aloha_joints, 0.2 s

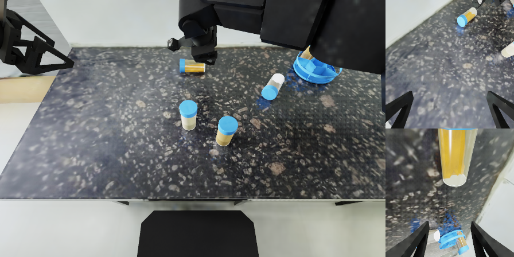R joints -80 2 96 -51 -54 32 83, 702 -35 99, 32 -37 -87, 94 0 35, 56. L joints 30 -54 -9 97 75 -30 -78, 560 329 211, 46 -48 -75, -71 -70 1, 99. Torso joints 60. Base. Camera 219 25 458, 50 0 -87, 0 -100 0
[0.515, -0.948, -0.164, 1.686, 1.317, -0.517, -1.359, 0.99, -1.403, 0.041, 1.678, -0.883, -0.936, 0.560, 1.452, 0.56, 0.060, 0.000, 0.000, 0.000]

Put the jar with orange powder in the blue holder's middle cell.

[0.515, -0.948, -0.164, 1.686, 1.317, -0.517, -1.359, 0.99, -1.413, 0.012, 1.695, -0.825, -0.941, 0.592, 1.419, 0.57, 0.060, 0.000, 0.000, 0.000]
